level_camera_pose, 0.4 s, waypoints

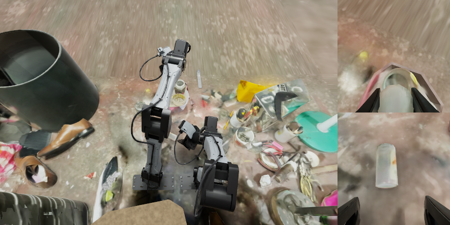R 57 852 338, -64 68 36, 50 0 87, 64. L -19 675 628, -27 76 59, 88 -6 48, 29. Camera 923, -1 87 49, 100 2 0
R514713335436568536550500587064 L495669407473576559588494548029

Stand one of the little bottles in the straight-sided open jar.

R513714333433565536548501588063 L495668412469572563589499545016
